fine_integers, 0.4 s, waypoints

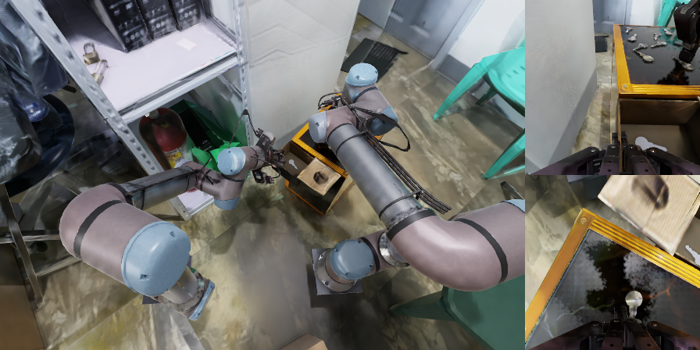R 417 -336 426, -1 -1 -100, 28 96 -1, 0. L 401 -127 388, 49 -54 -69, -72 -69 3, 4. Camera -144 -40 1262, 46 -2 -89, -5 -100 -1
41721,-33632,42608,-4365,-31046,108,1,40065,-12732,38793,24091,-10035,10182,359

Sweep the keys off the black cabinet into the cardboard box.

42132,-25642,42608,4508,-31068,81,0,40094,-12707,38858,24091,-10038,10182,3
